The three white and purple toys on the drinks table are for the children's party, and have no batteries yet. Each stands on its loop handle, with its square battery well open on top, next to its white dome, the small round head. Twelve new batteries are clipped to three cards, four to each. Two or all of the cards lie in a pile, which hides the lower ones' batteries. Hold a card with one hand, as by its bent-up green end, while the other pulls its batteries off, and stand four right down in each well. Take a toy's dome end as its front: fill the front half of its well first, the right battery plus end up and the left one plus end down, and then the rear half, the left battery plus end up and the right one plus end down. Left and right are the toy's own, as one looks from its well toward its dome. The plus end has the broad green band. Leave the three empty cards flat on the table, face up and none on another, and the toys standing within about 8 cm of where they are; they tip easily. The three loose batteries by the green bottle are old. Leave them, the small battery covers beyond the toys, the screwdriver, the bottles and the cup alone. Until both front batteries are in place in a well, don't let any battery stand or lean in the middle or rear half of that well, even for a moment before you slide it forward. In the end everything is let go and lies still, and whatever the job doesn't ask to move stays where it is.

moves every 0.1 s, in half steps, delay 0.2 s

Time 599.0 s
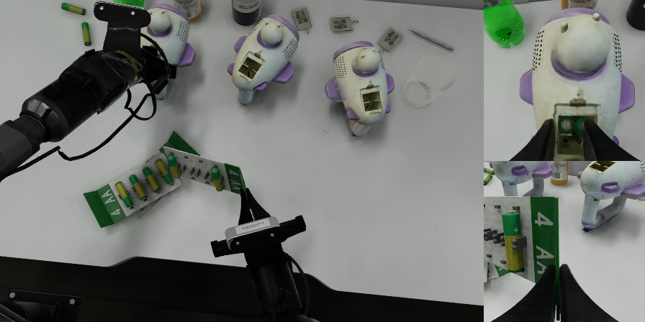C575 R503683287473533590596499529001 L460679345509581558599501484020

hold
L499484494
L503468488
L514448462496504496500
L528428443491506493500
L550426410483512488500
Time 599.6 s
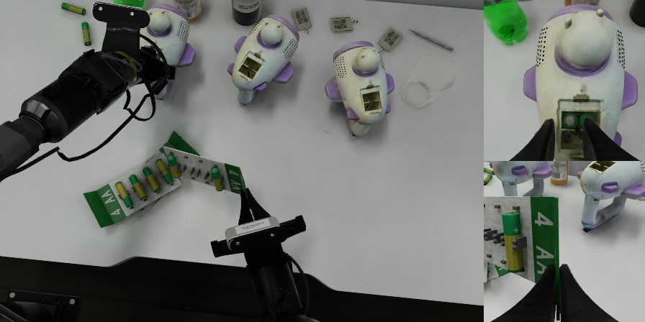C575 R503683287473533590596499529001 L460678344507582557599502485019

L564432388474516485500
L576450371468518481500
L582464366466518480500
L585482364466518480500
